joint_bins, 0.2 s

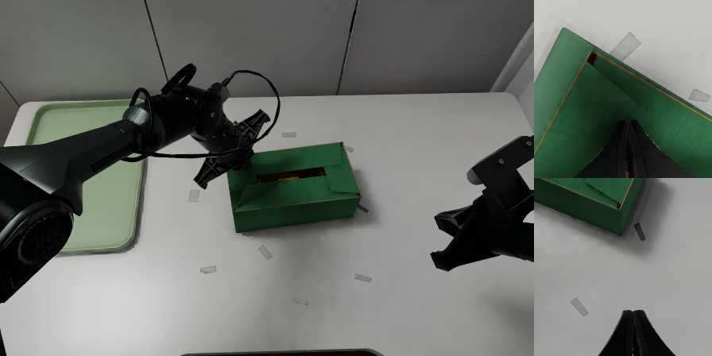R joints -2 53 -37 20 50 -41, 225 -252 213, 50 29 -81, 51 -86 1, 0. L joints -32 119 -89 -7 43 -69, 405 31 104, 25 -26 -93, 62 -70 36, 0. Camera -1 -2 698, 53 -1 -85, -2 -100 0

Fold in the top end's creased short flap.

128 128 128 128 128 128 0 128 128 128 128 128 128 0
